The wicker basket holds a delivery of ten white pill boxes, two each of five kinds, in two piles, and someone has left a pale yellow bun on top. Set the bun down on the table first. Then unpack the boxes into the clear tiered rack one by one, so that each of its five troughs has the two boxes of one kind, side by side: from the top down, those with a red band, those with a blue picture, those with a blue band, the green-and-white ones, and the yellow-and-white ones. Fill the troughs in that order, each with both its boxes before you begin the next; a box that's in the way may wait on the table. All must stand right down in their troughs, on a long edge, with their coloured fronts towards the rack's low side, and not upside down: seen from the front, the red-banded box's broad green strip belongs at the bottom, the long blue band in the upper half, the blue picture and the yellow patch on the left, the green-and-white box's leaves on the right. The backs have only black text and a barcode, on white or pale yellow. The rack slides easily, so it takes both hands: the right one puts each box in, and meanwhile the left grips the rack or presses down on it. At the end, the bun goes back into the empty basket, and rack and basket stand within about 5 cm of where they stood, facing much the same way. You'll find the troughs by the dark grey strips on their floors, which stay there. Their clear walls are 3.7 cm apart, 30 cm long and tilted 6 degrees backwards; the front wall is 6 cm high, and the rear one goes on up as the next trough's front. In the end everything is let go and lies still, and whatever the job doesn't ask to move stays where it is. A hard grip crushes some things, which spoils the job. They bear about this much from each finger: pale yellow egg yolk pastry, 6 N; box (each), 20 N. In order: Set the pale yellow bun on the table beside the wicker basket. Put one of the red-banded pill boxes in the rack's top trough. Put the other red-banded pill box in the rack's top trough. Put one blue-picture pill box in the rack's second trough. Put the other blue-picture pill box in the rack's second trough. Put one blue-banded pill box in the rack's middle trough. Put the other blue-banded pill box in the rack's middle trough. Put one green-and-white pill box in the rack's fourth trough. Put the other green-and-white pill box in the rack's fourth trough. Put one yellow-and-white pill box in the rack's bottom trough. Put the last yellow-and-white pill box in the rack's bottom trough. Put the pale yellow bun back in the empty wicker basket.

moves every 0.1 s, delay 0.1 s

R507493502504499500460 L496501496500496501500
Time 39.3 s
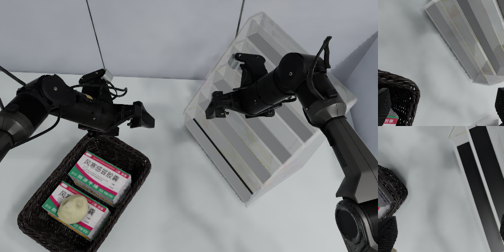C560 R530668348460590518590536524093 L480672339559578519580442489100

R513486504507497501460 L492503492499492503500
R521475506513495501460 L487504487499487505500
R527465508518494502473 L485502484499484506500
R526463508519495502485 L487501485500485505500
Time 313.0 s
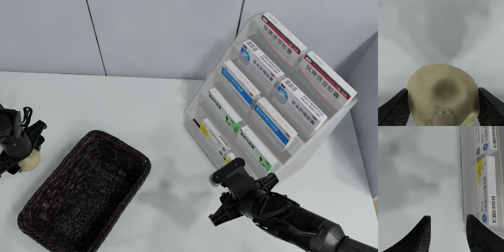C560 R534693312483586549583486553034 L405706336486598511550497587061

L500447498
L500457498
L500475498
L500487498
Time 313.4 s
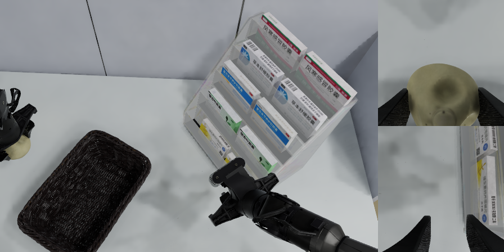C560 R534693312483586549583486553034 L405692336486598511550498587061

L500494499
L500496500
L500496501
L500496501
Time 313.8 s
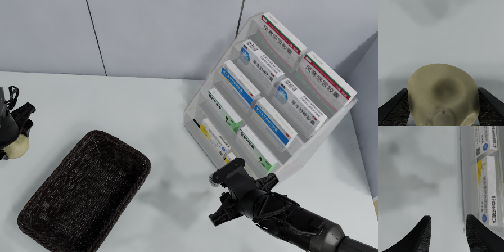C560 R534693312483586549583486553034 L405691336486598510550498587061

L500496501
L500498501
hold
hold
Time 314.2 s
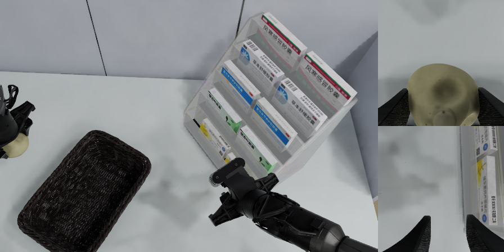C560 R534693312483586549583486553034 L405691336486598510550498587061

hold
L508500495
L517500490
L528501483
L538503479
L538504479
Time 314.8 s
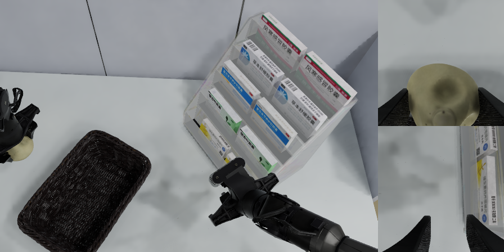C560 R534693312483586549583486553034 L414690331487599510549497587061

L537504479
L537503478
L536503479
L536503478
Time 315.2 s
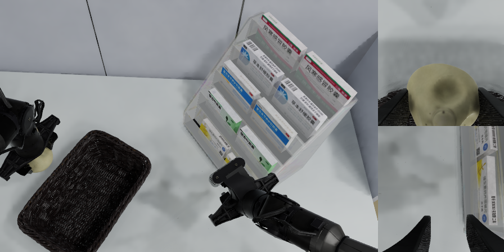C560 R534693312483586549583486553034 L426690325487599511550497587061

L537503478
L535503478
L535507477
L535511476499499501500
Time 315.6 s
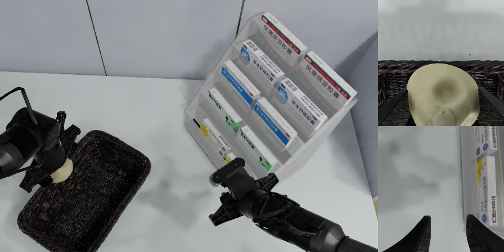C560 R534693312483586549583486553034 L437690319487598512550496587061

L528512480
L522522484
L518531488
L514531491
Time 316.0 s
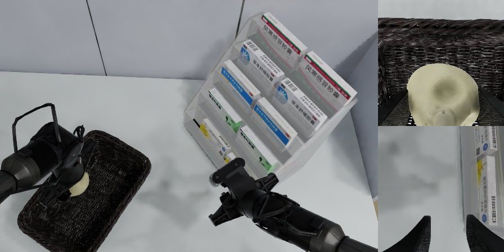C560 R534693312483586549583486553034 L446696313487599510548497587061

L510537494
L507542496
L505539497
L503540498499501500500
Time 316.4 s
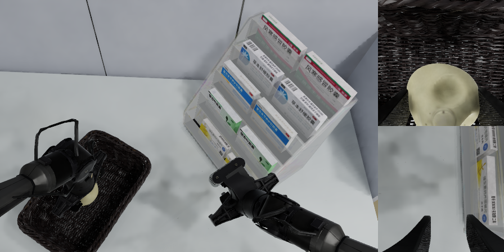C560 R534693312483586549583486553034 L448708312487599511548497588061

L502543498
L500536497
L499531498
L499526499
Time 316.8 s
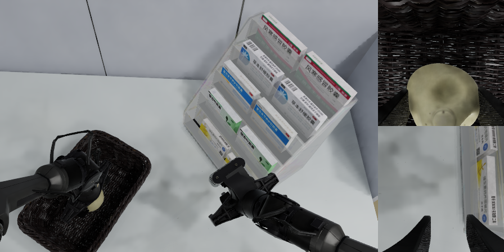C560 R534693312483586549583486553034 L449718312487599510549497587061

L499522497
L498518496
L498512496
L498509496
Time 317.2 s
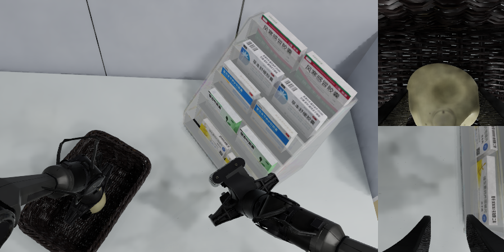C560 R534693312483586549583486553034 L449721312488599511549497587061

L498507496499501501526
L498506496499501501526
L498506496499501501516
L498506495
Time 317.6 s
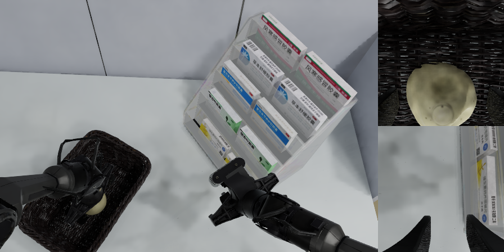C560 R534693312483586549583486553034 L449722312487599511549497587086

L498505496
L499503498
hold
L501494499
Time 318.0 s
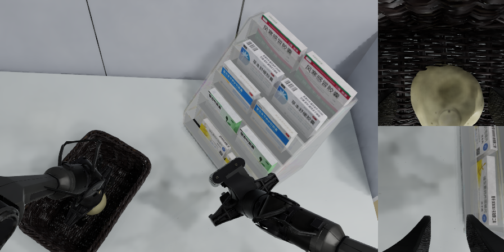C560 R534693312483586549583486553034 L449723311487599510549498587086

L502488499
L503472498
L503458498
L503444500501500499500
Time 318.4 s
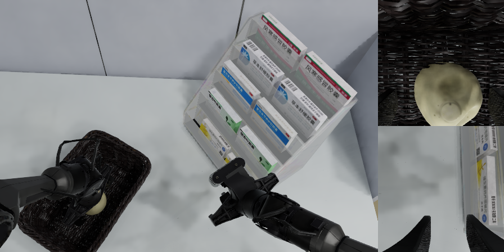C560 R534693312483586549583486553034 L449717311486598511549498587086

L501437501502500499500
L500433500
L499432499501500499500
L499443498
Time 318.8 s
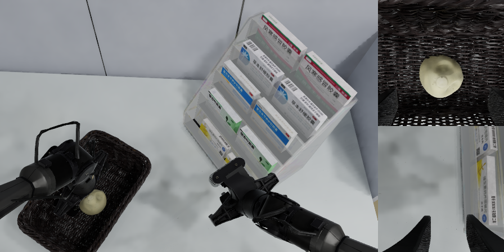C560 R534693312483586549583486553034 L449695312487598513548495587086

L499455497500501499500
L500473497
L500485498
L501493499
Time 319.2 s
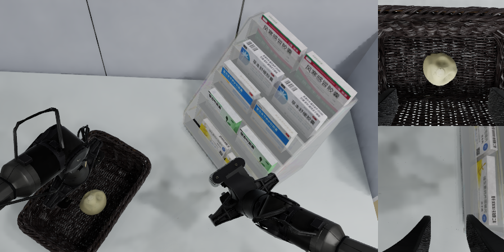C560 R534693312483586549583486553034 L448687312487598513549495587086

L501494499
L501494499
L501494499
L501495500
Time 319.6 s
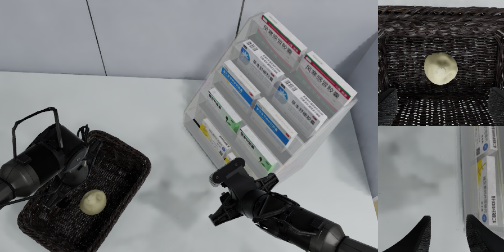C560 R534693312483586549583486553034 L448686312487598513549495587086

L501497500
hold
hold
hold
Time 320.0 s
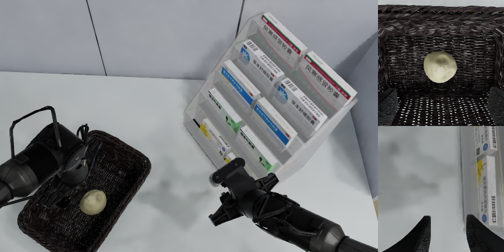C560 R534693312483586549583486553034 L449686312488598513549494587086

hold
hold
hold
hold
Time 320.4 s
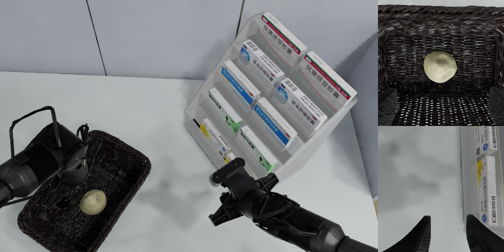C560 R534693312483586549583486553034 L449686312488598513549494587086

hold
hold
hold
hold
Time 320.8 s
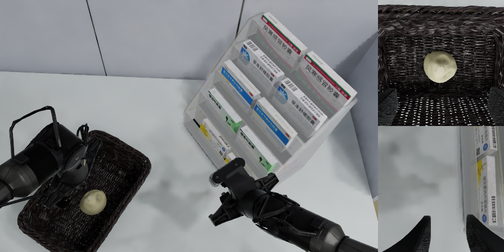C560 R534693312483586549583486553034 L449686312488598513549494587086

hold
hold
hold
hold
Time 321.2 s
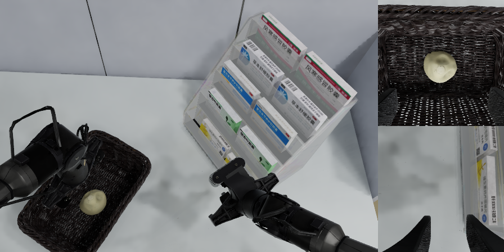C560 R534693312483586549583486553034 L449686312488598513549494587086

done
